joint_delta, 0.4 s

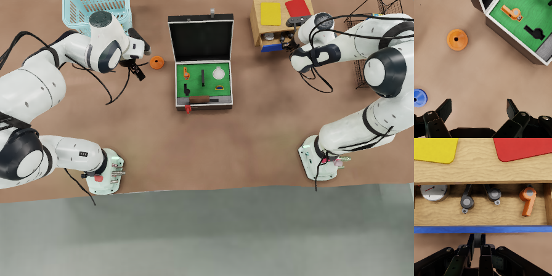R joints 3 5 6 -149 -13 171 19, 498 -431 93, 26 2 -96, 6 -100 0, 13. L joints -12 -19 -20 -147 -8 129 27, 362 309 216, 0 -1 -100, -79 -61 0, 89. Camera -156 16 1217, 20 0 -98, -6 -100 -1

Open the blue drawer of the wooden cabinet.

R506436502413494517516488
